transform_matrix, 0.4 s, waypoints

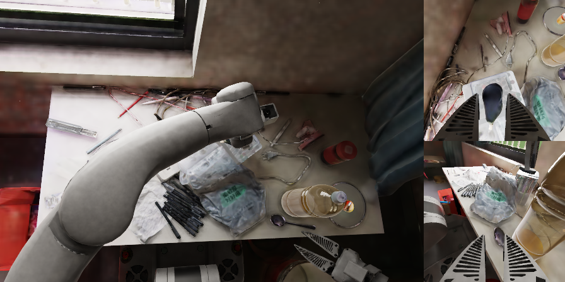R 201 -353 104, 50 61 -61, 83 -54 14, 39. L 524 -155 179, 8 -26 -96, -96 -28 0, 58. Camera 300 69 1020, 24 -15 -96, -4 -99 15
right matrix: 0.250 0.828 0.503 0.201 0.573 -0.545 0.612 -0.353 0.780 0.135 -0.611 0.104; gripper: 0.039
left matrix: 0.268 -0.960 0.079 0.524 -0.923 -0.280 -0.263 -0.155 0.274 -0.003 -0.962 0.179; gripper: 0.058

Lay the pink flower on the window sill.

right matrix: 0.251 0.827 0.503 0.201 0.573 -0.546 0.611 -0.353 0.780 0.135 -0.611 0.104; gripper: 0.040
left matrix: 0.266 -0.961 0.080 0.525 -0.924 -0.277 -0.262 -0.156 0.274 -0.004 -0.962 0.180; gripper: 0.059
